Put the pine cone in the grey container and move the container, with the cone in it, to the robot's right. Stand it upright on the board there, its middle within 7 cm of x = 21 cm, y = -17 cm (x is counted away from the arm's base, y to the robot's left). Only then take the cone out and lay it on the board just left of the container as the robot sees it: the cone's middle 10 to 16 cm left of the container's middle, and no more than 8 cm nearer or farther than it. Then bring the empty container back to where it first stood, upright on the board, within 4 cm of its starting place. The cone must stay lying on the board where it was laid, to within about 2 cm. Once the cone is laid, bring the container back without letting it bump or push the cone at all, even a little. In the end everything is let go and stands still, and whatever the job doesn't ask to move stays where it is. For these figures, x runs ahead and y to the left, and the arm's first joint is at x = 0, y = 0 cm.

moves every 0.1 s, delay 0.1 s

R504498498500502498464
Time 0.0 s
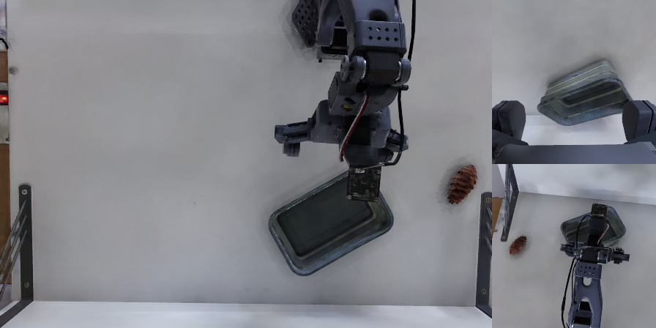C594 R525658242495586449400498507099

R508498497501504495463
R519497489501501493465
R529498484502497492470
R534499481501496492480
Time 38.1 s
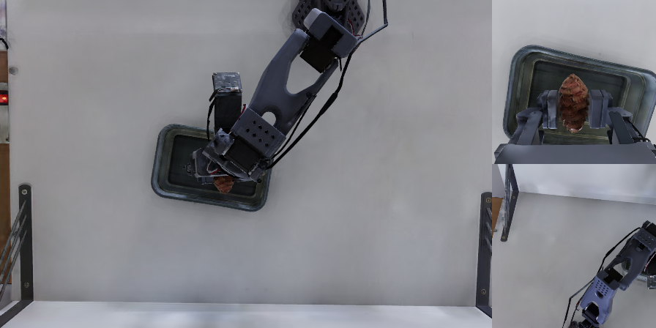C594 R489669237484597483598517506034

R528482505497481505490
R527487506499481504490
R525492507501480503490
R525495508501480503490
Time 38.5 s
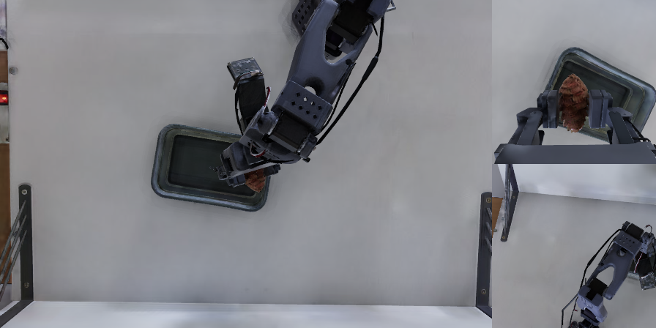C594 R500662240483595475591525533034

R524498510502480503490
R522499510502480503490
R519501510502481503490
R518502510503480503490
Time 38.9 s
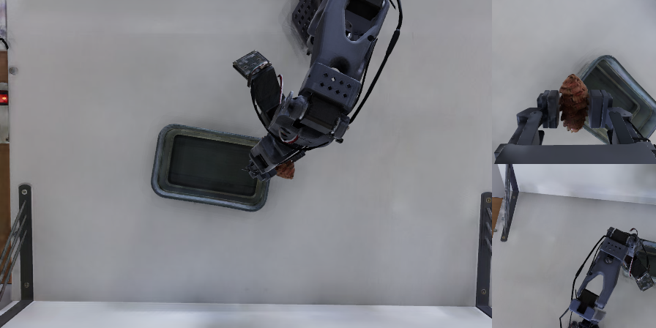C594 R507662243485595474580527554034

R516504509504480502490
R515505509504481502490
R512506507503482502490
R510506505503482503490
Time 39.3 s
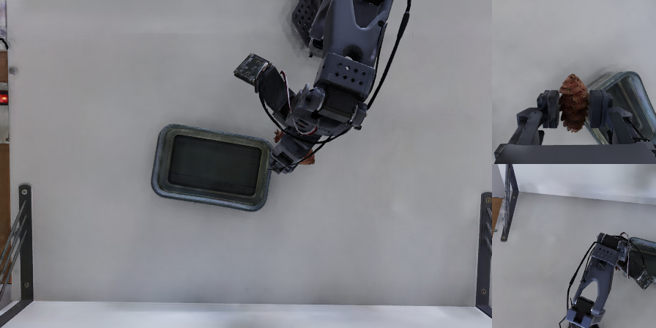C594 R514665247489597477559525576034

R511513507505486501490
R513519509507491499490
R511523509509494498490
R507522506508495498490
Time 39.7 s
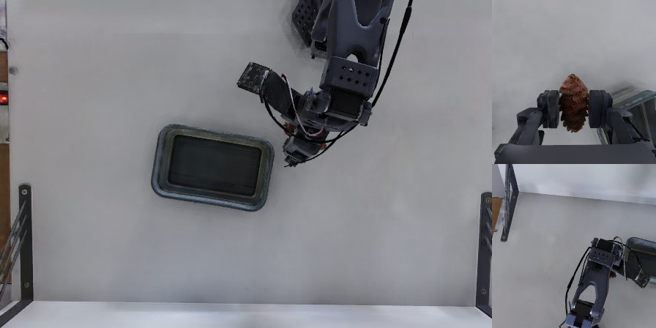C594 R517671250492598484549517585034

R504515504506497499490
R503514503506498499490
R503515501505498499490
R503513502505498499490
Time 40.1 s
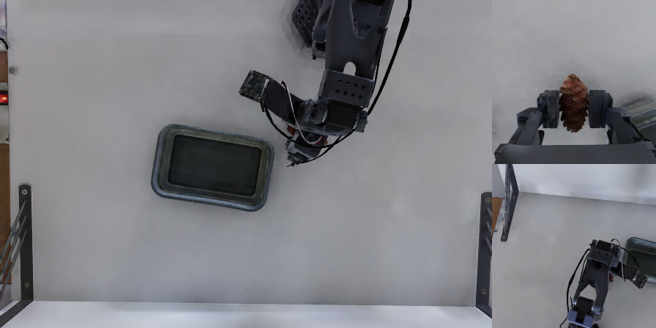C594 R519678251495600492547509588034

R502510502504498499490
R501509501504499499490
R501509501504499499490
R501506500
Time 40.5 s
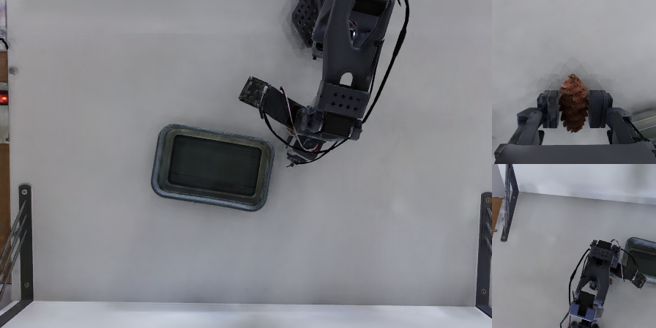C594 R519681252496600497547504588034

R501506500502499500490
R501507501503499499490
R502506501
R500502500501500500516
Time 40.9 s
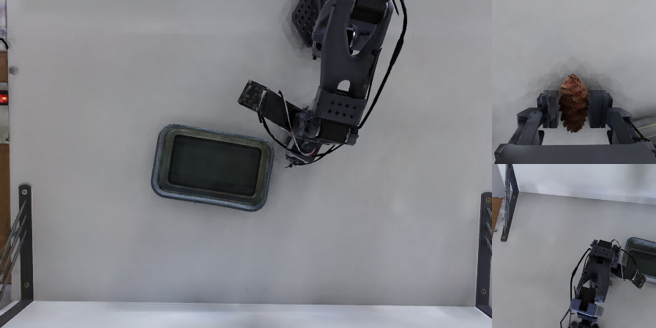C594 R519683252496600500547502589034

R499499498499501500516
R499499499499501500514
R500499499499500500508
hold
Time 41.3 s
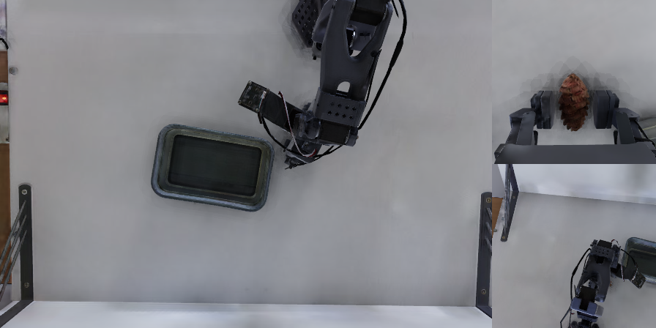C594 R519683252496600500546502589046

hold
hold
R500490499497500501500
R500481498494500501500
R496464496488503503500
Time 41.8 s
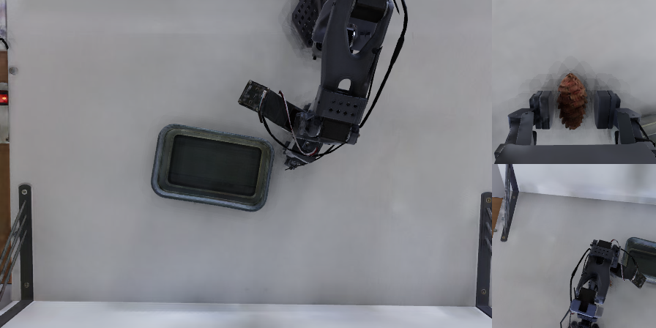C594 R519681252496600497546505588048

R492451495484505504500
R481457492486502505491
R472469491492499506491
R466484492497498506492
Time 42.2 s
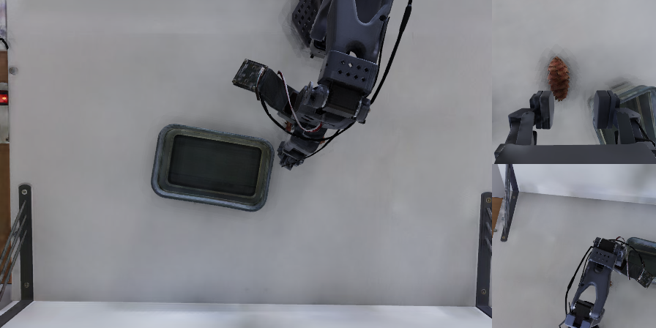C594 R514666250490598481548522585045

R464494494500498505495
R466499498502497504500
R468500501502496504500
R471500502502496504500
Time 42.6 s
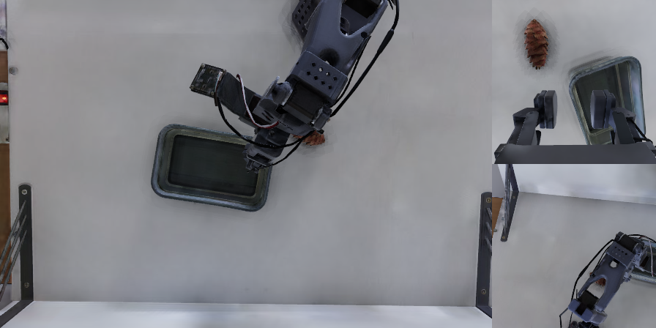C594 R501663249485597482541523588039

R474500503502495503500
R484500501501497502500
R486501502501496502500
R485501502502493503500
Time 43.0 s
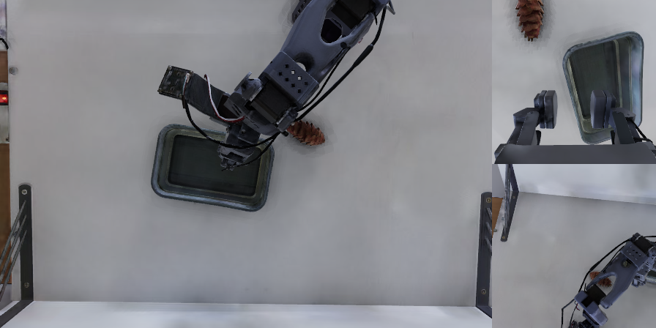C594 R493664251482597484534522591039

R487500502501496502500
R490501502501496502500
R490501501501494502500
R491501501502494502500
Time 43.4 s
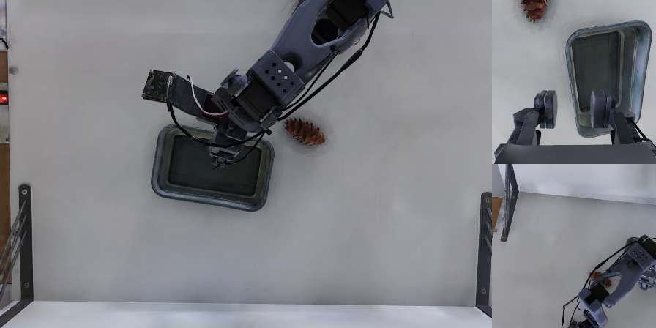C594 R489664252481597485526520594039

R494503502502493501500
R496505502502493500500
R498504501502496500500
R500501499500498500500
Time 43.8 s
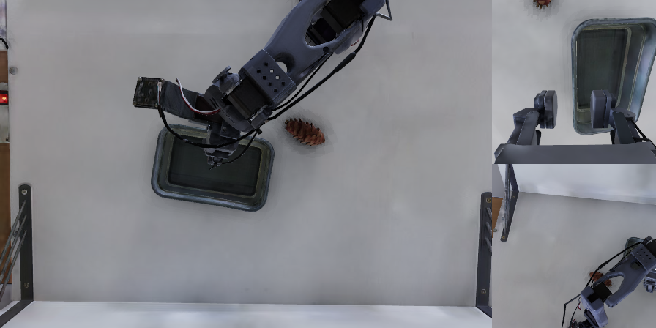C594 R486665253480597485517518597039

R502499498
R501499498
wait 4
R500506498
R499512497
R501516497501499499500
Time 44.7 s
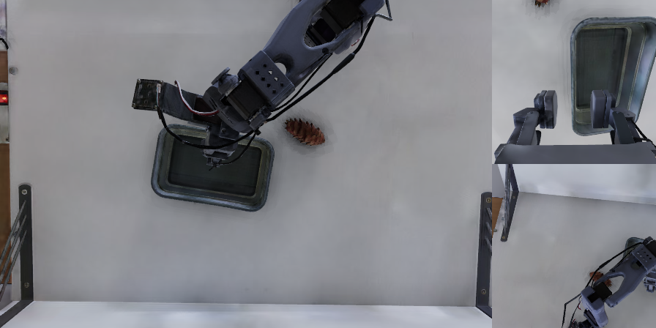C594 R486667252480597484516519597039

R503516498501498499500
R503512499
R502509500
R501508499
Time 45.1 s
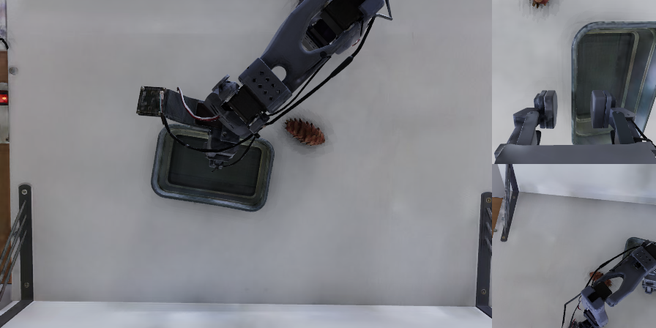C594 R486671251480597485515519597039

R501508500
R501508500
R501508500
R499504501500501500461
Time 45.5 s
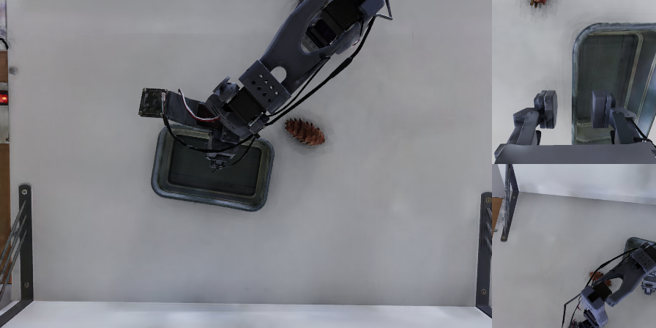C594 R486674251480597484515519597039

R498500502500501500461
R498500502500501500467
R499500501500501500484
R499500501500501500495
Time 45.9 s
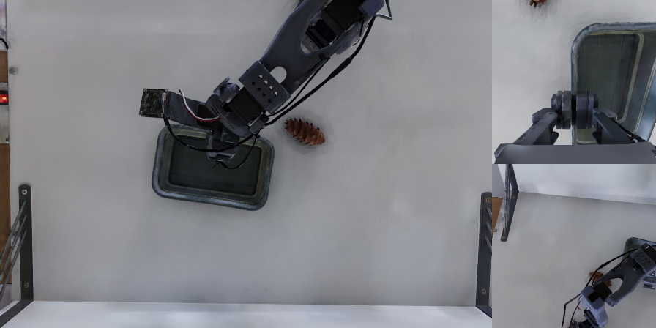C594 R486674251480597484515519597007

R499500501500501500494
R501493498500499500494
R504486496500497500494
R511483486499492501494
R518481476499487501494
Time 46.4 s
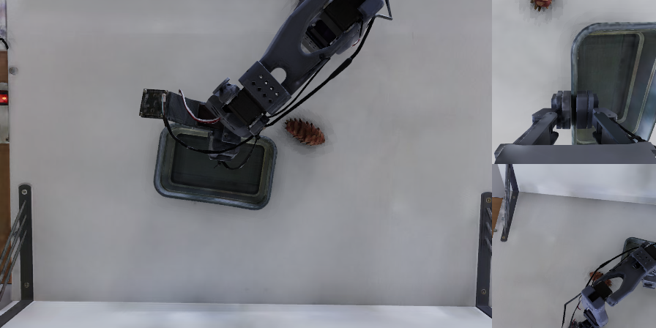C594 R488671250482597485511517598007

R515487480499489501494
R517493482499489501494
R524495479499486501494
R521495481499487501494
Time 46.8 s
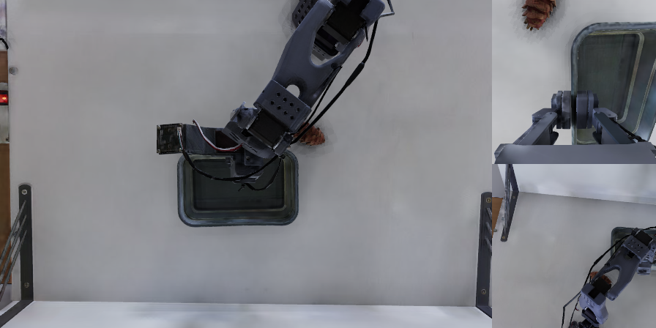C594 R496668242485597482492517598007

R522496482499487501494
R527497482499485501494
R520497487499489500494
R519498488498491500494
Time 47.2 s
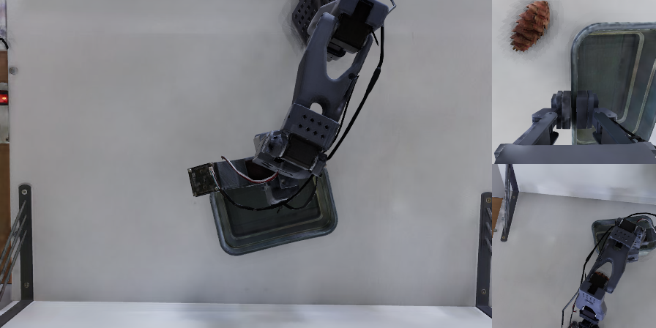C594 R505668236488597480474517595007

R524499486498488501494
R529502487499486500494
R526504491500488500494
R515502493499493500494
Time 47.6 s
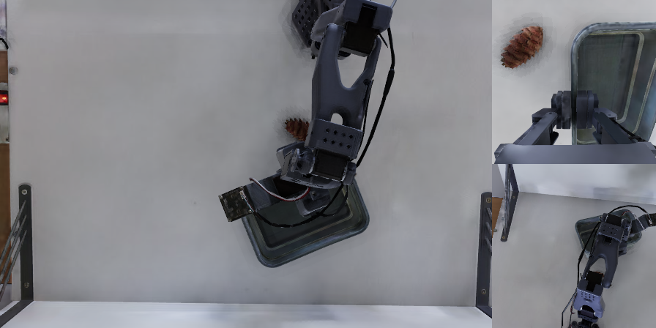C594 R515669233492598480459515590007

R512503494498495500494
R513505496499494500494
R511504496499495500494
R508505497499497500494
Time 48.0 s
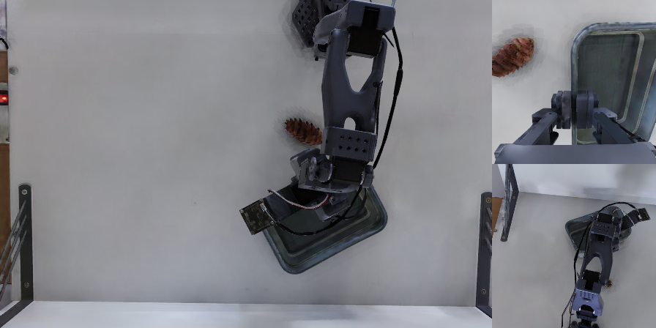C594 R519671231493597479453516587007

R506506497499498500494
R506506497499498500494
R504503498
R502504498
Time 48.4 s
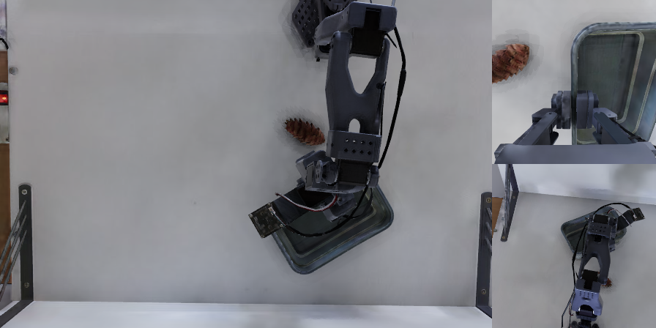C594 R521673231494598479449516585007

R500506498
R501504498
R499501499499500500526
R497500499499501500526
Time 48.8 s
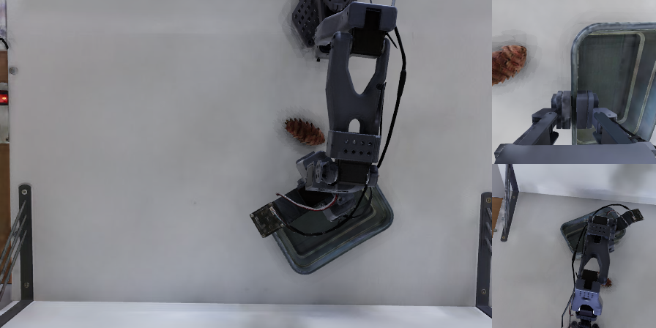C594 R521674230494597477449517584007

R497499499499501500524
R499499500499500500514
R499500500499501500506
hold
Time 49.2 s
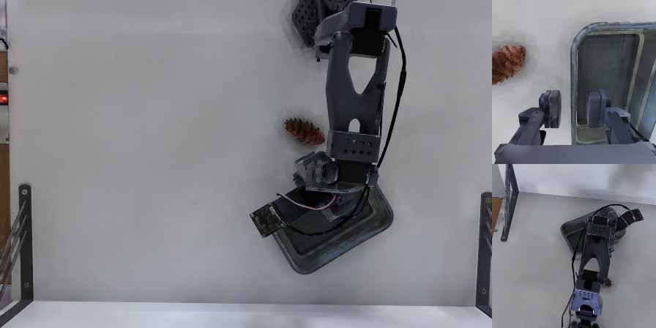C594 R521674230494597477449517584031

hold
hold
R499486500499500500529
R499473501499501500529
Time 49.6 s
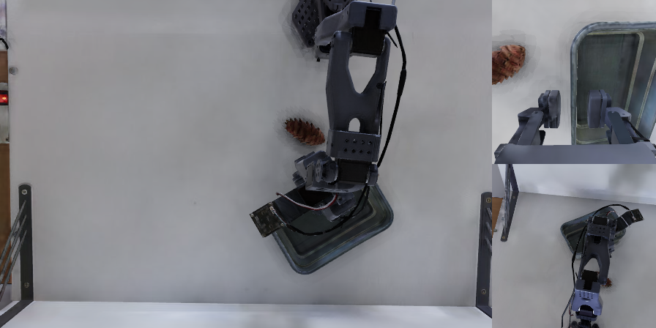C594 R521673230494597477449517584035

R500463502497501500524
R501460504495500501513
R501476502496500500505
R500494500
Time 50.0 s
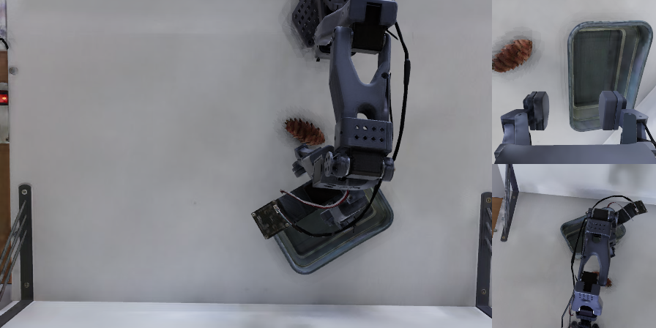C594 R522660231494596472449521584059

hold
hold
hold
hold
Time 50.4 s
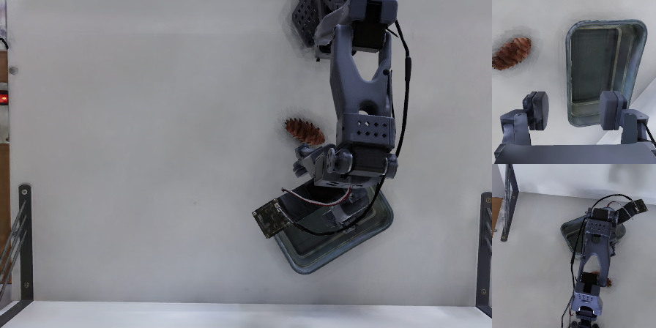C594 R522660231494596472449521584059

hold
hold
hold
hold
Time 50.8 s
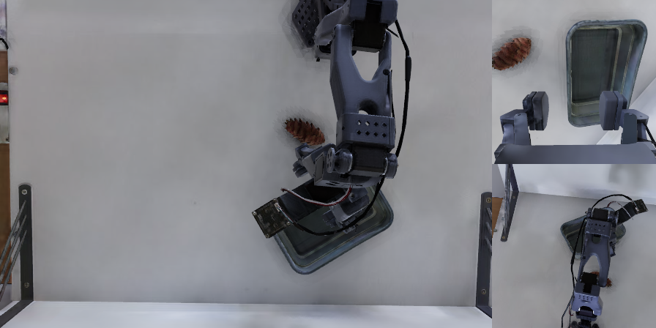C594 R522660231494596472450521584059

hold
hold
hold
hold
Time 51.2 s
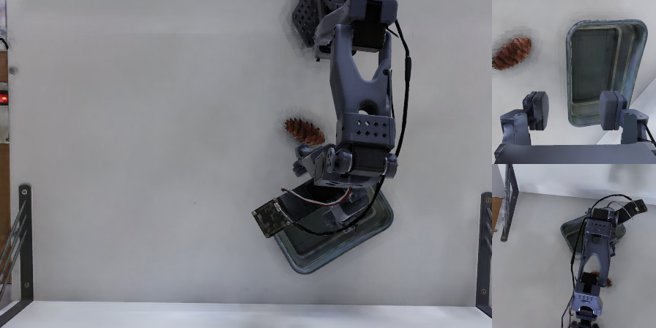C594 R521660231494596472450521584059

hold
hold
hold
hold
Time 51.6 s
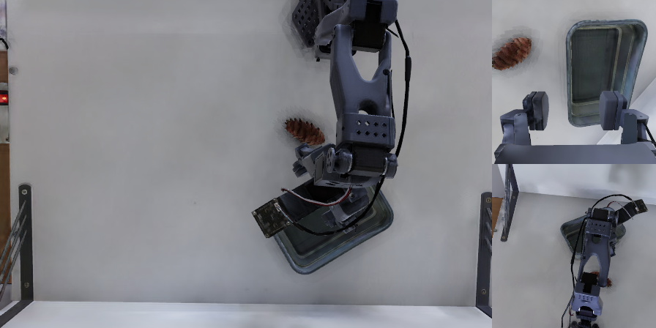C594 R521660231494596472450521584059

done
